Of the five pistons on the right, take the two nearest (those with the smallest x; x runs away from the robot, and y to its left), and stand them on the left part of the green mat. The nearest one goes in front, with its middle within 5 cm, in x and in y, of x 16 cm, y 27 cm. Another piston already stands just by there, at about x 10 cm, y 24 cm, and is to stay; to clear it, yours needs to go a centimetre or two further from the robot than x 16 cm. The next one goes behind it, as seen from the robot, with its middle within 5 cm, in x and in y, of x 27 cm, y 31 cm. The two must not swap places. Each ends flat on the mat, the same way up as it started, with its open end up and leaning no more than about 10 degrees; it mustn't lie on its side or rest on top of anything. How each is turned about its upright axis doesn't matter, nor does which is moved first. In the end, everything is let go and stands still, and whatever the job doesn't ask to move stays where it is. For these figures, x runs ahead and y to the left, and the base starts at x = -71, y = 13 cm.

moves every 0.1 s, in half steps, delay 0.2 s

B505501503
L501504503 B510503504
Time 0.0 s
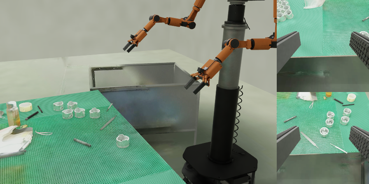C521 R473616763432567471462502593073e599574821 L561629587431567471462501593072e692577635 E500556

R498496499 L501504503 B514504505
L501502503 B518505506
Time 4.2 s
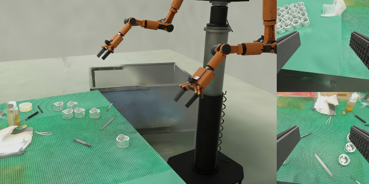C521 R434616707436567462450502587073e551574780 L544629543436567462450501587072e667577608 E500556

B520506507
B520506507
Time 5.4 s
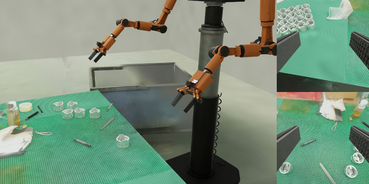C521 R423616688438567460447502585073e537574766 L540629529437567460447501585072e661577599 E500556

B520505506
B519506506
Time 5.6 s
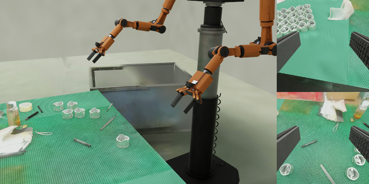C521 R422616685438567459446502584073e535574764 L539629527437567459446501584072e660577597 E500556

B519506507
B519506507
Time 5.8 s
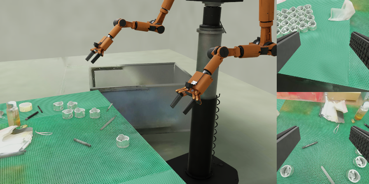C521 R420616682438567459446502584073e533574762 L538629525438567459446501584072e659577596 E500556

B520506507
B520506507
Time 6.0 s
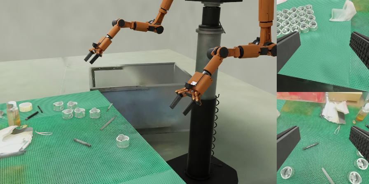C521 R418616679438567458445502584073e531574759 L538629523438567459445501584072e658577594 E500556

B520506506
B520506506
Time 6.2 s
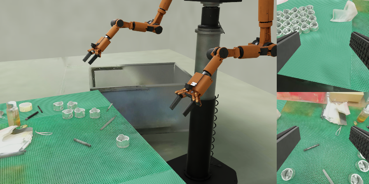C521 R417616676439567458445502583073e529574757 L537629520438567458445501583072e657577593 E500556

B520506506
B520505507
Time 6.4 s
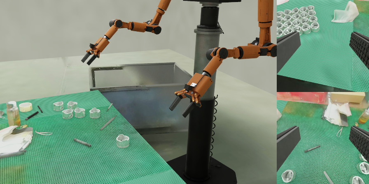C521 R415616673439567458444502583073e527574754 L537629518438567458444501583072e656577591 E500556

B519505507
B519505507
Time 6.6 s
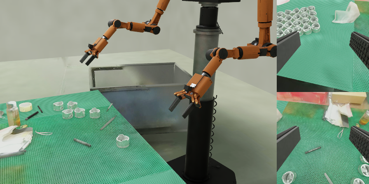C521 R414616670439567457444502583073e525574752 L536629516439567457444501583072e654577590 E500556

B519506507
B520506506
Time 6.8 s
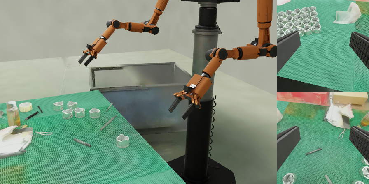C521 R412616667440567457443502582073e522574750 L535629513439567457443501582072e653577588 E500556

B520506506
B520506506
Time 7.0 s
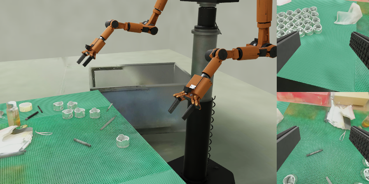C521 R411616664440567456443502582073e520574747 L535629511439567456443501582072e653577587 E500556

B520506507
B520506507
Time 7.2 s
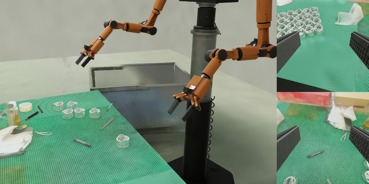C521 R409616660440567456442502582073e518574745 L534629509440567456442501582072e652577585 E500556

B520505507
B520505506
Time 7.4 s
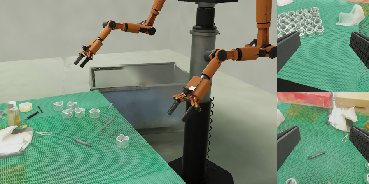C521 R408616657440567456442502581073e516574742 L534629506440567456442501581072e651577583 E500556

B519505506
B519506506
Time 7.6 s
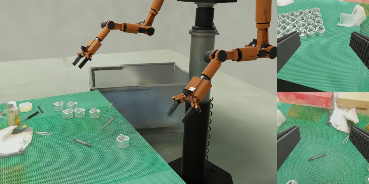C521 R406616654441567455441502581073e514574740 L534629504440567455441501581072e650577582 E500556

B519506507
B520506507
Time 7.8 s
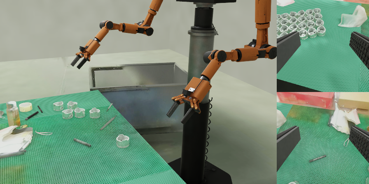C521 R405616651441567455441502580073e512574738 L533629502440567455441501580072e649577580 E500556

B515504505
B510503503
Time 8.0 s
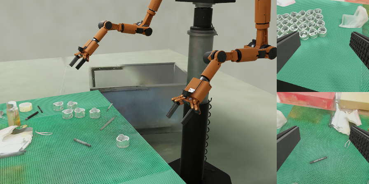C521 R403616648441567454440502580073e510574735 L533629500441567455440501580072e648577579 E500556

B506502501
hold
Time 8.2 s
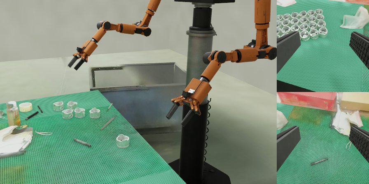C521 R402616646442567454440502580073e509574734 L532629498441567454440501580072e647577578 E500556

hold
hold
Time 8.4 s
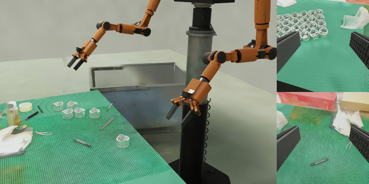C521 R402616645442567454440502580073e509574733 L532629498441567454440501580072e647577577 E500556

R500514500e500514500 L500514500e500514500
R500528500e500528500 L500528500e500528500
R500536500e500536500 L500536500e500536500
